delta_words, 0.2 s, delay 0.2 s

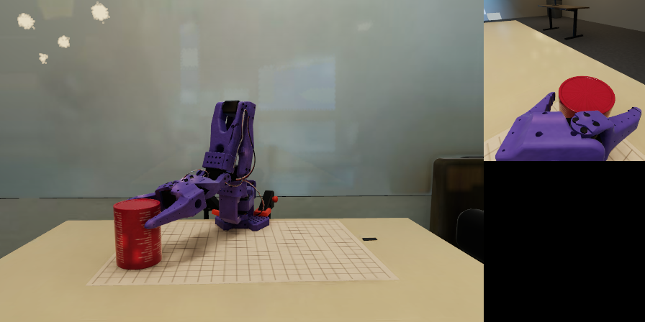R -138 143 473, -55 25 -79, -82 0 57, 92. Camera 213, 0 12 99, 100 0 0

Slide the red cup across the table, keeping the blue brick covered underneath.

R right 5 up 43 near 1 tipaway 5 ccw 1 tipright 4 open 1
